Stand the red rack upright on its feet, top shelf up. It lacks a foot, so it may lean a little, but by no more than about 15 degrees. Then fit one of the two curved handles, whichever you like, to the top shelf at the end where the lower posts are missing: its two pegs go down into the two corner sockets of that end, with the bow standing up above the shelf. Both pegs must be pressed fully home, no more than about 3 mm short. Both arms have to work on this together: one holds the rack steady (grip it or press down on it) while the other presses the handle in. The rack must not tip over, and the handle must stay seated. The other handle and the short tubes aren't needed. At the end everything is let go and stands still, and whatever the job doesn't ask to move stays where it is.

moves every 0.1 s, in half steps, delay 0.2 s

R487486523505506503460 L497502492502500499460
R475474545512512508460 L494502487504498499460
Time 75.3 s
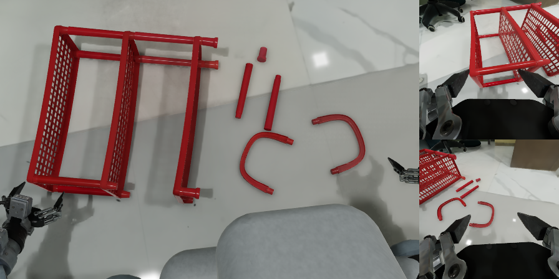C576 R624808324460560569586500550102e625730192 L395807297517561578597502477102e423723168

R451456570520518515460 L490506475504496499460
R438450582521524519472 L488508469506496498476
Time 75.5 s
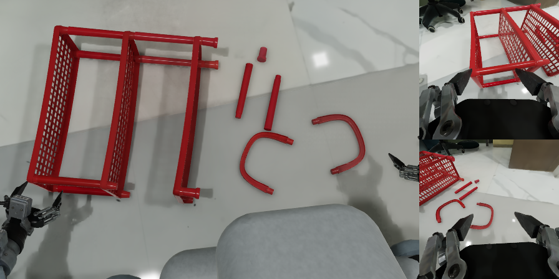C576 R623806327461558572588500547082e624732192 L395807297517560578597502477083e424723168

R414454588515530529484 L484510464508496497489
R397460589510536535493 L483510460508496497500
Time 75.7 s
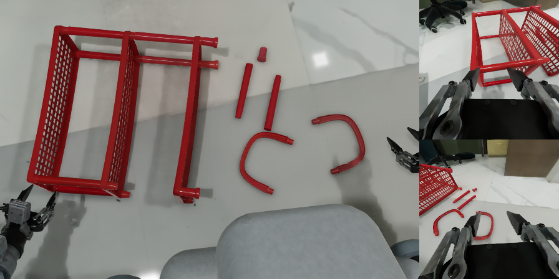C576 R619802334464551578592502540056e618736193 L394807294517558580598502478057e425723167

R375488571499536537500 L482512458507496499500
R366514553489532537500 L482510461507496499500
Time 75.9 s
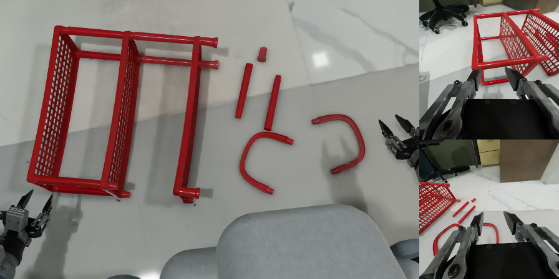C576 R611799343470544585595511528046e610743194 L393808291516555582598502479051e427724166

R364536528481524531500e430534517 L482512461508496497500
R367550513476520524500e452522517 L482512461508496497500
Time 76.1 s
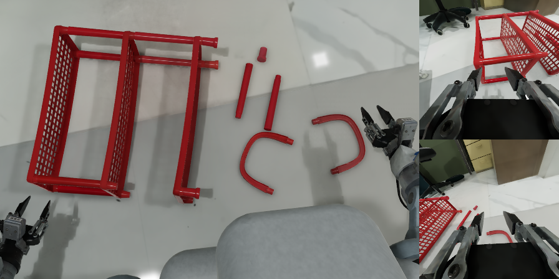C576 R600800349477543587596524514045e599750196 L391809287516552584598502480051e429724165

R369564492471512515500 L480516465510494497500
R368566485470508514500 L478518472515494496500
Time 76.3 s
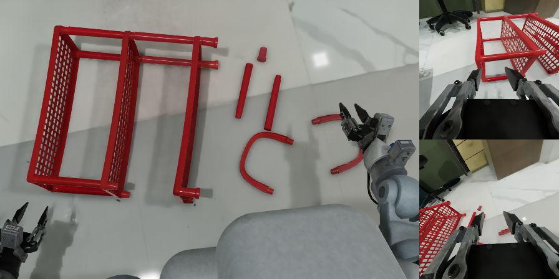C576 R587805351481548586594534502045e590753198 L390809283515549586598502481051e431725164

R376564478471508508500 L477528487515494496500
R379566473470508504500e459514522 L477536503515492496500
